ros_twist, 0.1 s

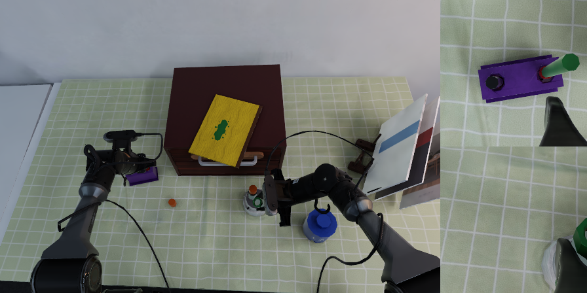R 256 -40 165, 0 64 -77, 99 13 10, 24. L 367 323 155, 42 3 -91, 7 -100 0, 30. Camera 3 -11 945, 47 10 -88, 7 -99 -8

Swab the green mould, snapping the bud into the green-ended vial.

right_twist: {linear: {x: 0.000, y: 0.000, z: 0.000}, angular: {x: 0.00, y: 0.00, z: 0.00}}
right_gripper: {position: 0.000}
left_twist: {linear: {x: 0.026, y: 0.012, z: 0.010}, angular: {x: 0.00, y: 0.00, z: 0.00}}
left_gripper: {position: 0.030}
